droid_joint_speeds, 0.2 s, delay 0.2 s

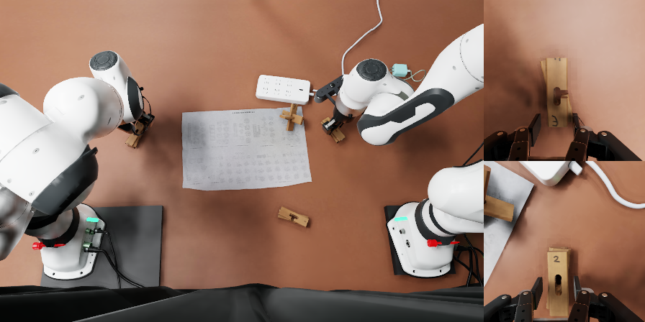R joints -15 13 43 -155 -32 163 23, 326 -302 31, 0 1 -100, 56 -83 0, 46. L joints 71 -27 -111 -153 -61 149 -139, 345 355 34, 0 0 -100, 44 90 0, 46. Camera -165 29 1102, 33 -1 -94, -1 -100 1

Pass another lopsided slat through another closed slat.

[0.00, 0.00, 0.00, 0.00, 0.00, 0.00, 0.00, 0.52, 0.01, -0.02, -0.01, 0.01, 0.00, 0.00, 0.00, 0.52]
